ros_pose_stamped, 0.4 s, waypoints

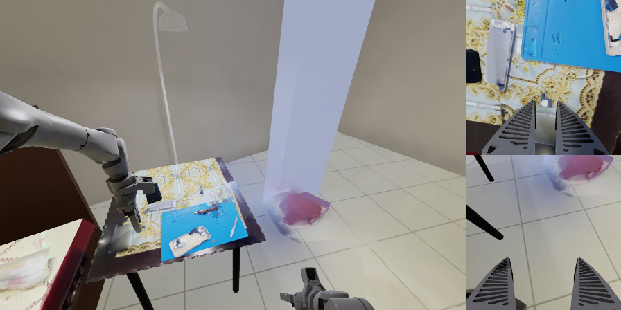R 414 -231 -217, 47 1 -88, -1 -100 -1, 119. L 553 408 30, 0 0 -100, -90 -43 0, 38. Base. Camera 39 26 644, 87 0 -49, 1 -100 0
right_pose: {position: {x: 0.4145, y: -0.2307, z: -0.2170}, orientation: {x: -0.970, y: 0.004, z: -0.244, w: 0.004}}
right_gripper: {position: 0.1190}
left_pose: {position: {x: 0.5535, y: 0.4081, z: 0.0304}, orientation: {x: -0.844, y: 0.536, z: -0.001, w: 0.000}}
left_gripper: {position: 0.0381}
base: {forward: 0.0000, left: 0.0000, turn_left: 0.000}

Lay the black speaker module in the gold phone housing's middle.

right_pose: {position: {x: 0.4145, y: -0.2307, z: -0.2169}, orientation: {x: -0.970, y: 0.004, z: -0.244, w: 0.004}}
left_pose: {position: {x: 0.5510, y: 0.4097, z: 0.0154}, orientation: {x: -0.847, y: 0.532, z: 0.001, w: 0.002}}
left_gripper: {position: 0.0388}
